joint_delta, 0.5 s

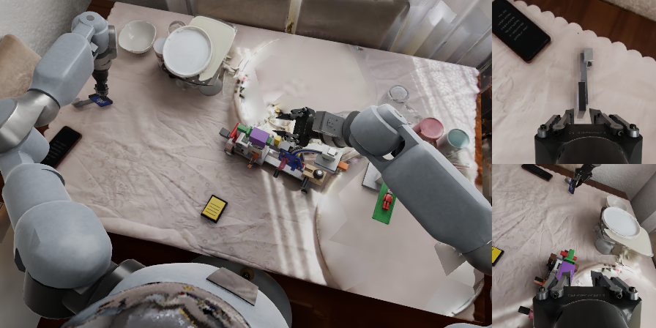R joints 13 56 -58 96 33 -21 -41, 482 96 256, 11 71 -70, 91 21 36, 32. L joints 26 -25 17 -51 -153 -25 -81, 407 705 54, -17 25 -95, 78 63 3, 26. Camera 100 -12 1011, 31 16 -94, 46 -89 0

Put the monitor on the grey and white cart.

R500500500500500500500501 L503497499505499502505474
